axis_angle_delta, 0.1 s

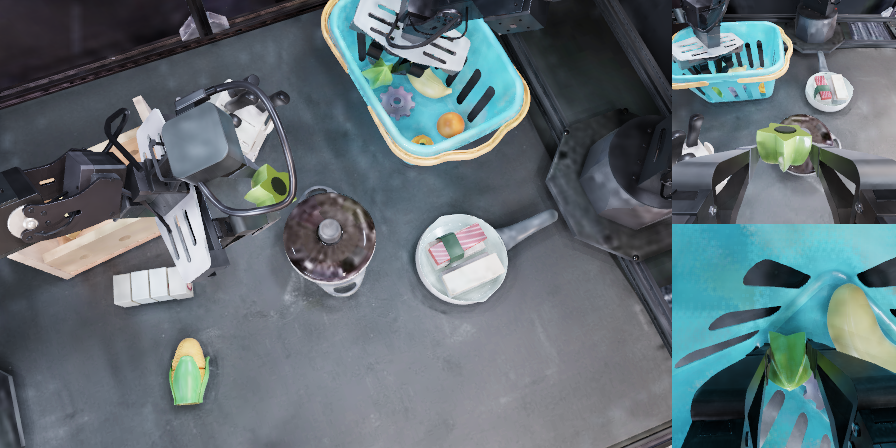R 281 -225 34, 32 8 -94, -59 -76 -27, 24. L 94 4 195, 2 -75 -66, -100 -2 -1, 47. Camera -97 -1 704, 25 -10 -96, -35 -94 1

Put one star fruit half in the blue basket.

right position: 0.0 0.3 -0.3; rotation: -0.09 -0.05 0.99 0.5; gripper: 3.6
left gripper: 0.1
